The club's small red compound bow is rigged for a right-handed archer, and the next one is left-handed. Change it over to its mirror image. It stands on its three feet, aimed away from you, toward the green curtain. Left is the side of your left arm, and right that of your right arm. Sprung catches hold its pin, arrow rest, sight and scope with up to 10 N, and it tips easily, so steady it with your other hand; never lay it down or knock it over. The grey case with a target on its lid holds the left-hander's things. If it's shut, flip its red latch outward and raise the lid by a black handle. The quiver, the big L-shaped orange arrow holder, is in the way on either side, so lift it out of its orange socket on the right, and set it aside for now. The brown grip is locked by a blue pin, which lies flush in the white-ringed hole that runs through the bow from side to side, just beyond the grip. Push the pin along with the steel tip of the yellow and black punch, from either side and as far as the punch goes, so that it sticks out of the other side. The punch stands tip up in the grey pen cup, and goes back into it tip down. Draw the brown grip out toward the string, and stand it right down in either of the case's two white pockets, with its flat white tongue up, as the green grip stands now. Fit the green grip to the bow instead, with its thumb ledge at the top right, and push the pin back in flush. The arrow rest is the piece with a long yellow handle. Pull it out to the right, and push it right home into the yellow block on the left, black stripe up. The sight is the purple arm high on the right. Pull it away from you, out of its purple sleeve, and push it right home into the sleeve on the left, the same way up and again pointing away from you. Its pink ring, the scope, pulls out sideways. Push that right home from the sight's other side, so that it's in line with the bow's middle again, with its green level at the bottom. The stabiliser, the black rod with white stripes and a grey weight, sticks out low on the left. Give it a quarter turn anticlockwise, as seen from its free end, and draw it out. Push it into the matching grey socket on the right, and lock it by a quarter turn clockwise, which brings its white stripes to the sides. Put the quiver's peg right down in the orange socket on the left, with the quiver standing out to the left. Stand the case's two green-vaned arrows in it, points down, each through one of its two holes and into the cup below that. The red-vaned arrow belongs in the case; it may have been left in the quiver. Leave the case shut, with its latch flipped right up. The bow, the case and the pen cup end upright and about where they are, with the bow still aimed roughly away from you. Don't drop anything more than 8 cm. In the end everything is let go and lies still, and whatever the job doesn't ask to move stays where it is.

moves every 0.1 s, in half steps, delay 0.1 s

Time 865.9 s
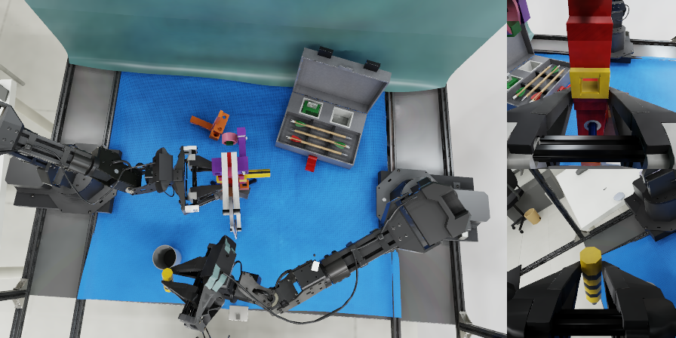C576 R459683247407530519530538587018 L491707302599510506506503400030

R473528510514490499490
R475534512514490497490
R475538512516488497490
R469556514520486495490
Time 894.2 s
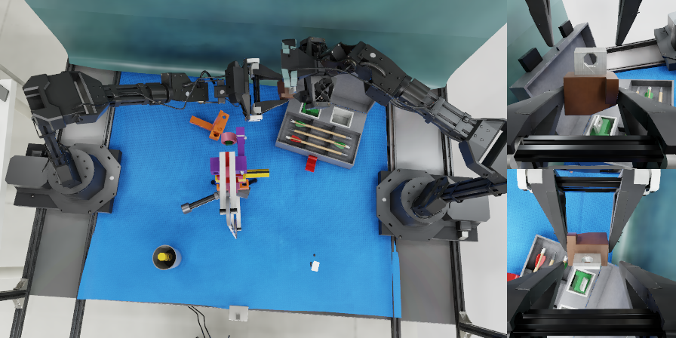C576 R527697355456587522493472596054 L527708359599509507504528404048

R494528506 L498496504
R496524504 L498496504
R498520504 L498494502
R500518502 L498494502
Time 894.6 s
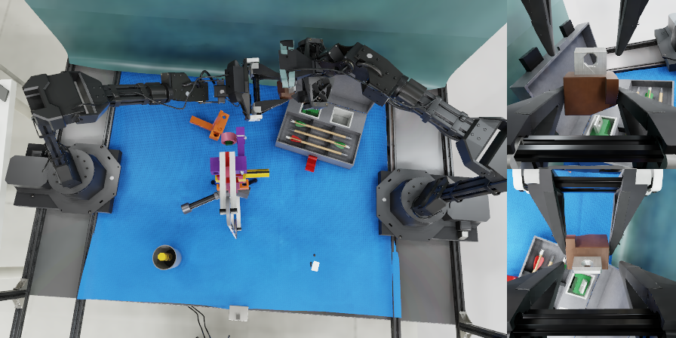C576 R526699356456587522493472596054 L527708359599509507505527404048

R500516502
R500516502
R500516502
R500512502 L500496498
R500506502 L500496498
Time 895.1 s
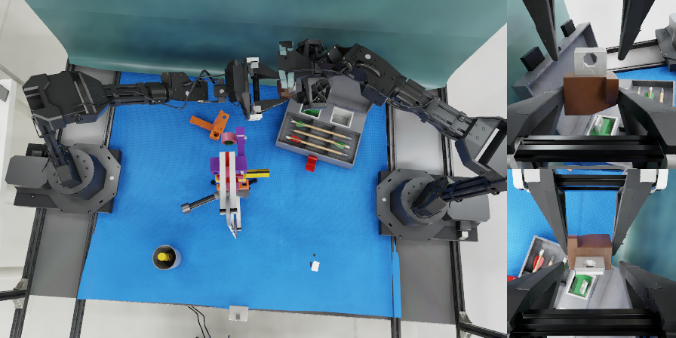C576 R526701356457588522493472596054 L527708359599508507505527404048

L500496498
L500496498
L500496498
L500496498
hold
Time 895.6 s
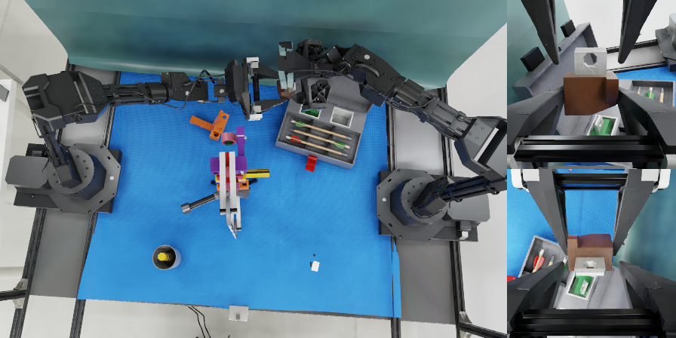C576 R526701356457588522493472596054 L527707359599508507505527404048

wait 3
R500502500498502500500
R500506500496504498500
R500506498496504498460
R500502498496502498460
R500498500498502500460
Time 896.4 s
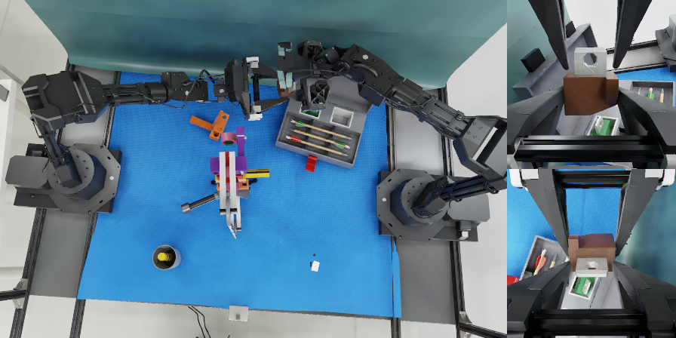C576 R526702356458588521494474596035 L527707359599508507505527404048

R498496500500502500471
R498496500500502500471
R498496500500502500471
R500496502
hold
